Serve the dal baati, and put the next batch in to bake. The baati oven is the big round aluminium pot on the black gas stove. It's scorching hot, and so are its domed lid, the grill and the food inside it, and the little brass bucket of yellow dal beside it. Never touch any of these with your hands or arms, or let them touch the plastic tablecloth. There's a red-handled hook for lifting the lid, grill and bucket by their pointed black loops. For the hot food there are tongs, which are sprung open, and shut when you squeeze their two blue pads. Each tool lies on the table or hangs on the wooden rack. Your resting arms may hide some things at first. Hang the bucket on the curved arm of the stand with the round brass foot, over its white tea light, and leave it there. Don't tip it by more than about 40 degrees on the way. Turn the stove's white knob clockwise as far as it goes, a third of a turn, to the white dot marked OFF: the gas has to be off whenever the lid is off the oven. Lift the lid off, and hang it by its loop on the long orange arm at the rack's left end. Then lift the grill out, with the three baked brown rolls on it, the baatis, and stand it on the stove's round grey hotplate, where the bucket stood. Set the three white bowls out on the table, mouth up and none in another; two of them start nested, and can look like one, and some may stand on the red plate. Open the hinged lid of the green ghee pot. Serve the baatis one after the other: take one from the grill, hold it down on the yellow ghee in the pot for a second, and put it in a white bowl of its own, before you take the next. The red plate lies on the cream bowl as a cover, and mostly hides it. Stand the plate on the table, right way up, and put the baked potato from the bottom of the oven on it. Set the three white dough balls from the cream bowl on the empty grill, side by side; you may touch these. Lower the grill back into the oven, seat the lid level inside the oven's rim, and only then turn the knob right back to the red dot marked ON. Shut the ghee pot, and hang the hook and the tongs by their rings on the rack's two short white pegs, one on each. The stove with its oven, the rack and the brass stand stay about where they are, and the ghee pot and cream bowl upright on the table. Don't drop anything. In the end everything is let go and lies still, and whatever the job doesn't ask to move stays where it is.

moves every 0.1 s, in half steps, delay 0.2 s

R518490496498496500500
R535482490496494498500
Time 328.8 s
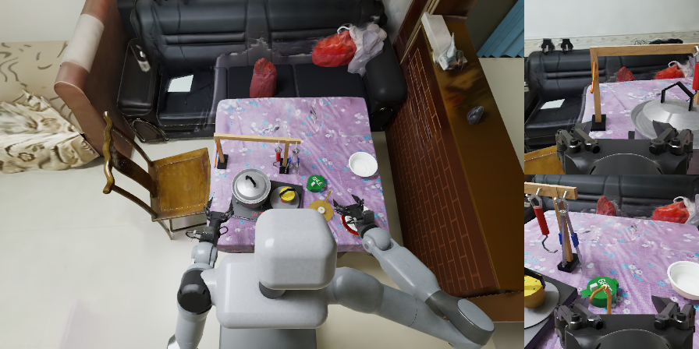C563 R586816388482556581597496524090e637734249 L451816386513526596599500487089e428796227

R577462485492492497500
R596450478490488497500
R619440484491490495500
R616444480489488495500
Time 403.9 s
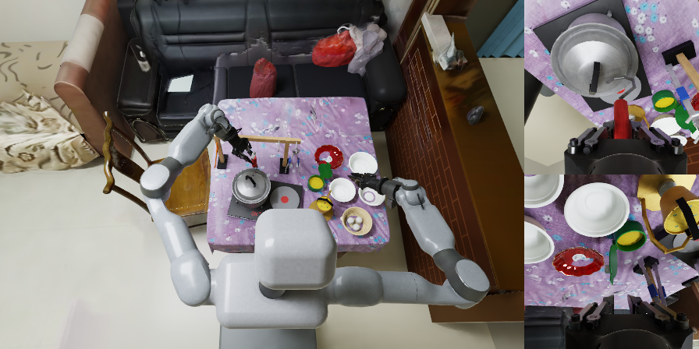C563 R596808412449562560418486445022e643731278 L488790417553581474550495586022e405722355

L484494452498498502490e464456472
L483486458
L491478475
L499472490
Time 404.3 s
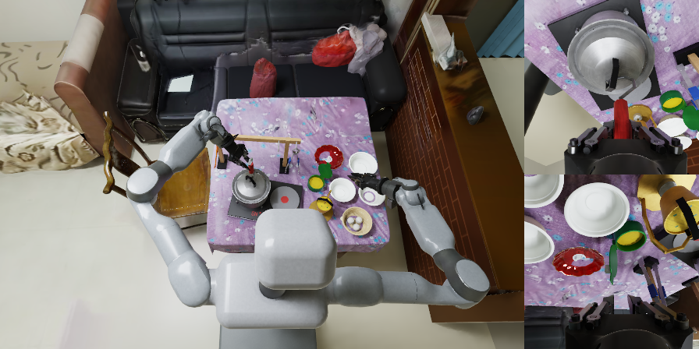C563 R596808412449562560418486445022e643731278 L484789409552582475548496588022e398717350

L502468496e503466496
L500466500e505460495
L498458502
L500448500
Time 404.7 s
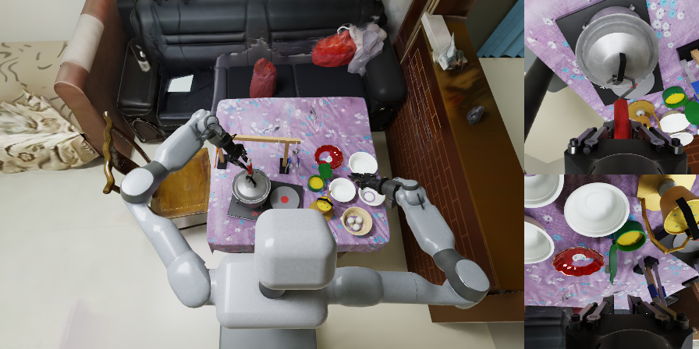C563 R596808412449562560418486445022e643731278 L484783408552582475548496588022e397713348

L500448504
L502452504e509462495
L502472504e508470497
L498490504
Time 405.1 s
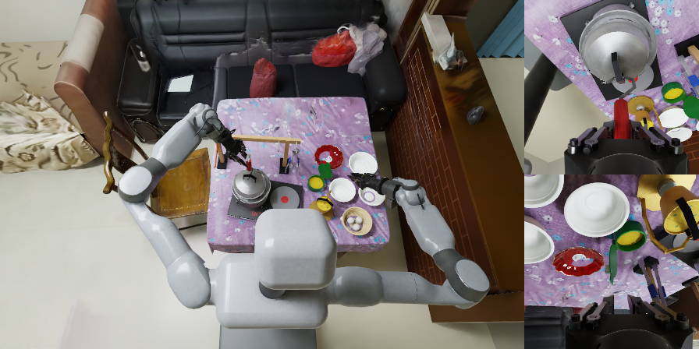C563 R596808412449562560418486445022e643731278 L484774407552581474549497587022e398708347

hold
hold
hold
hold
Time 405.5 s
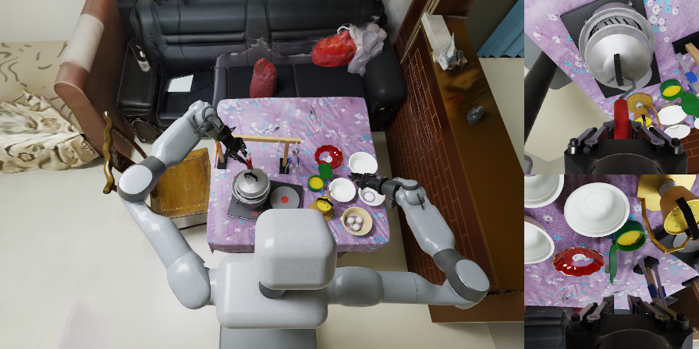C563 R596808412449562560418486445022e643731278 L484773407552582475549496587022e398705347

hold
hold
hold
hold
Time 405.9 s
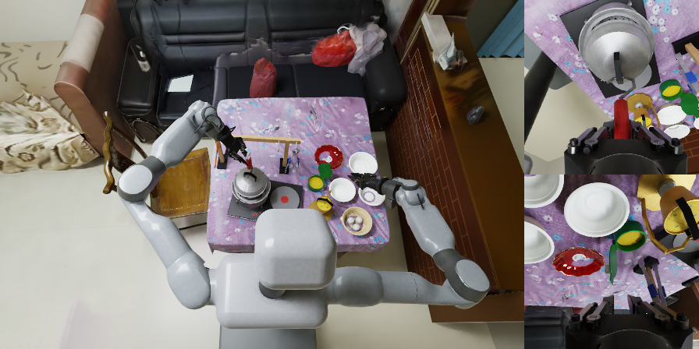C563 R596808412449562560418486445022e643731278 L484773408552582475548496587022e398705347

hold
hold
hold
hold
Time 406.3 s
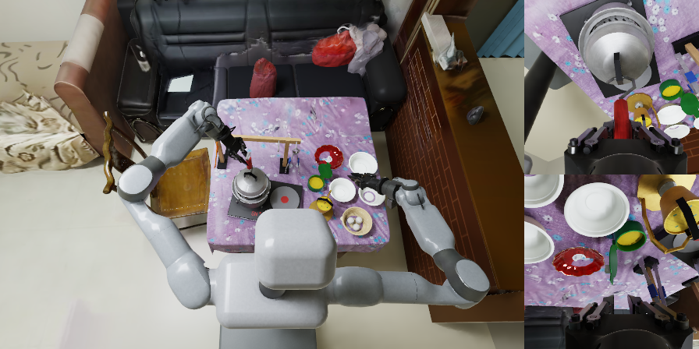C563 R596808412449562560418486445022e643731278 L484773408552582475548496587022e398705347

L488498497500498502490
L475494493
L456492489500494500490
L444490487500492500490e467478464
L434492484500492500490e465474458
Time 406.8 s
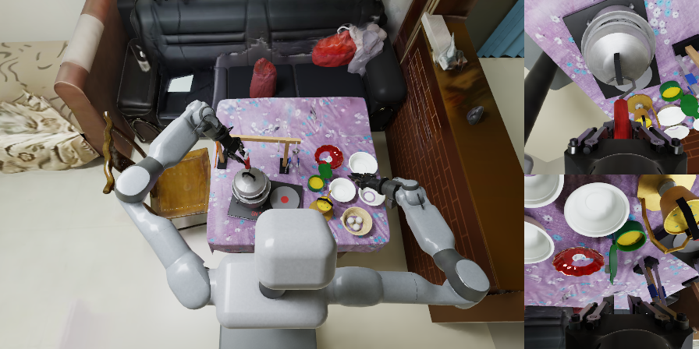C563 R596808412449562560418486445022e643731278 L480771407552582476547496588022e395703344

L431490482500494502490
L454496487
L456500487500496500490
L442500483500494500490
